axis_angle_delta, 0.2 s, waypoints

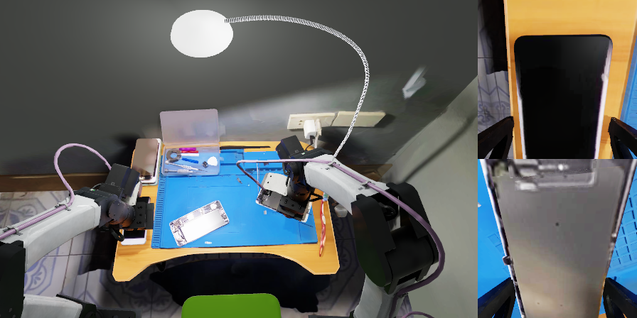R 320 -177 17, 0 -1 -100, 93 -37 0, 70. L 258 260 15, 17 2 -98, 8 -100 -1, 79. Camera 19 -34 834, 47 2 -88, 3 -100 0

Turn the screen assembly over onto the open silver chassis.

right position: 0.0 0.1 0.5; rotation: -0.21 0.64 0.74 0.7; gripper: 6.4
left position: 0.0 0.0 0.6; rotation: 0.47 0.88 -0.02 0.1; gripper: 8.0
